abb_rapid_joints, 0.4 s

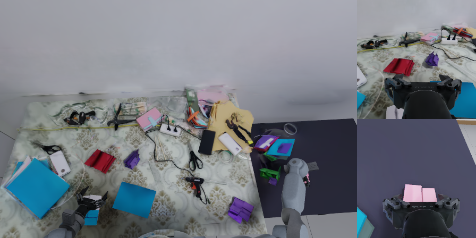R joints -50 40 25 49 96 -19 58, 372 -827 16, 3 -56 -83, -100 -6 0, 102. L joints 128 -71 -74 -135 -28 30 30, 305 344 212, 79 -22 -57, -27 -96 0, 102. Camera 79 -47 1321, 48 -2 -88, -4 -100 0
T_ROB_R: MoveAbsJ [-49.7,40.4,25.4,48.6,96.5,-18.6,58.1], vmax, fine, tool0;
T_ROB_R: g_MoveTo 101.8;
T_ROB_L: MoveAbsJ [128.4,-70.9,-73.8,-135.2,-28.2,29.9,30.5], vmax, fine, tool0;
T_ROB_L: g_MoveTo 101.8;

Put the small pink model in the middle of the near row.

T_ROB_R: MoveAbsJ [-48.8,40.6,24.9,46.8,96.1,-19.0,57.0], vmax, fine, tool0;
T_ROB_R: g_MoveTo 85.0;
